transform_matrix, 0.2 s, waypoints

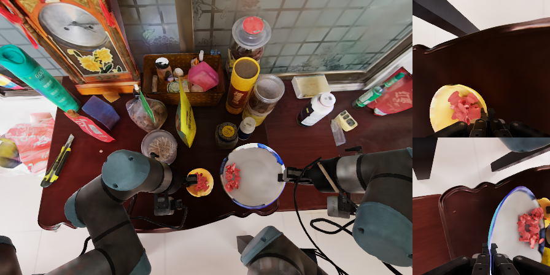R 295 -319 349, 12 42 -90, 18 88 44, 4. L 309 -42 255, 0 -32 -95, 0 95 -32, 3. Camera 227 -82 939, 32 -5 -95, -7 -100 3
right matrix: -0.977 0.179 0.117 0.295 0.212 0.881 0.422 -0.319 -0.028 0.437 -0.899 0.349; gripper: 0.004
left matrix: -1.000 0.000 0.001 0.309 0.000 0.946 -0.324 -0.042 -0.001 -0.324 -0.946 0.255; gripper: 0.003

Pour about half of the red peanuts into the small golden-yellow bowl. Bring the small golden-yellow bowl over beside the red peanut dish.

right matrix: -0.977 0.173 0.125 0.295 0.211 0.871 0.443 -0.325 -0.032 0.459 -0.888 0.349; gripper: 0.000
left matrix: -1.000 0.000 0.001 0.309 0.000 0.946 -0.325 -0.042 -0.001 -0.325 -0.946 0.255; gripper: 0.000
